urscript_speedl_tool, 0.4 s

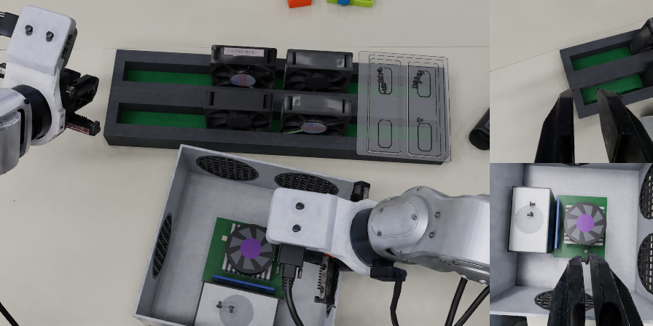R 53 600 130, -53 84 9, 16 -1 99, 6. L -172 568 303, 26 69 68, 94 -1 -34, 17. Camera 721, 0 94 34, 100 0 0

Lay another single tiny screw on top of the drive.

speedl(in_tool([0.037, -0.087, 0.048, 0.08, -0.14, -0.20]), a=5) # right
rq_move(255) # right
speedl(in_tool([0.000, 0.000, 0.000, 0.00, 0.00, 0.00]), a=5) # left
rq_move(200) # left
